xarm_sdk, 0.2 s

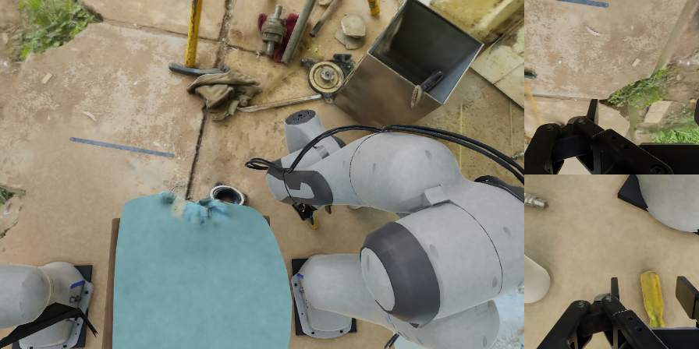R 176 -351 62, -52 -30 -80, -50 87 0, 57. L 348 411 388, 48 0 -88, 2 100 1, 88. Camera 27 -78 1029, 27 -11 -96, -3 -99 11
right.set_servo_cartesian([175.5, -350.6, 61.6, -179.7, -36.9, -150.1])
right.set_gripper_position(551)
left.set_servo_cartesian([348.1, 411.0, 387.8, 179.2, 28.5, 178.7])
left.set_gripper_position(849)

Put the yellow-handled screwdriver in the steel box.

right.set_servo_cartesian([163.3, -340.9, 53.8, -180.4, -34.8, -150.2])
right.set_gripper_position(546)
left.set_gripper_position(850)
